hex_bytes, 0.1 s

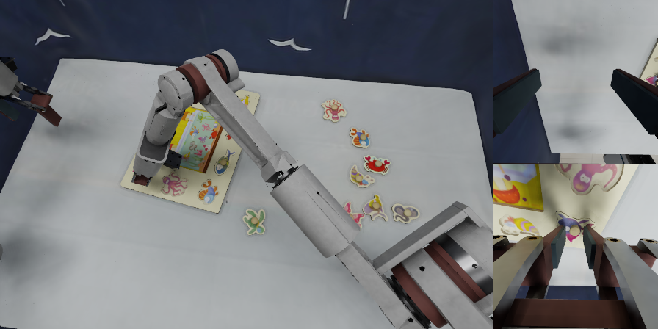R -244 559 234, -46 88 6, -14 -1 -99, 22. L -430 474 312, -1 100 1, 99 1 -16, 78. Camera 585, -5 91 40, 100 5 0

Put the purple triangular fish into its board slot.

800800800800800800AC5800800800800800800000
